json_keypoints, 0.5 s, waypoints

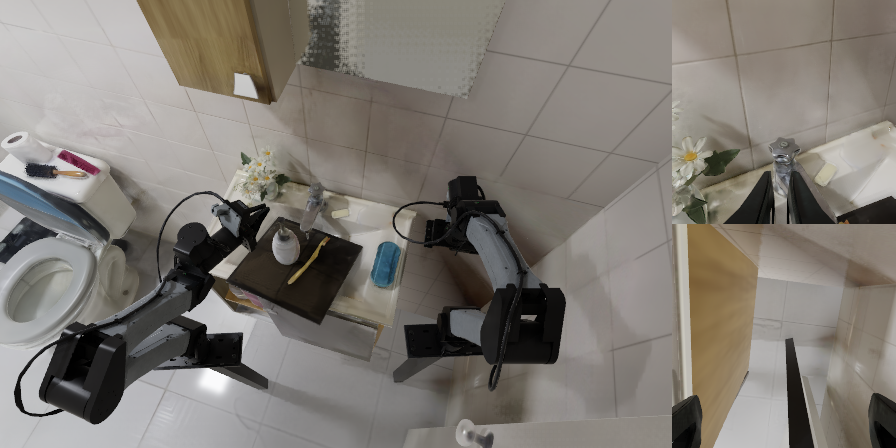R 225 -324 102, 21 -4 -98, -20 -98 0, 84. L 281 132 212, 73 -68 -7, -68 -73 -4, 10. Camera -170 -29 965, 47 -1 -88, -4 -100 -1
{"right": {"points": [200.5, -319.2, 219.4, 235.9, -273.1, 102.2, 214.9, -374.8, 101.9]}, "left": {"points": [193.7, 213.3, 220.5, 270.7, 120.5, 211.1, 291.5, 142.6, 212.2]}}

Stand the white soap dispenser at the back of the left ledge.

{"right": {"points": [200.6, -319.2, 219.3, 236.0, -272.6, 102.1, 214.8, -375.3, 101.8]}, "left": {"points": [133.5, 167.5, 224.9, 223.0, 85.5, 200.9, 251.5, 139.0, 201.1]}}
